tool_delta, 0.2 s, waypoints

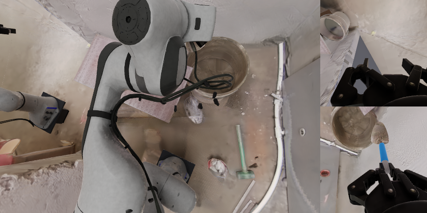R 22 491 327, 32 82 49, -54 -26 80, 20. L -903 642 524, 19 89 42, -92 1 39, 89. Camera 1150, -19 97 16, 98 19 0

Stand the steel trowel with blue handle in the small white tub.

R561561469481493469480
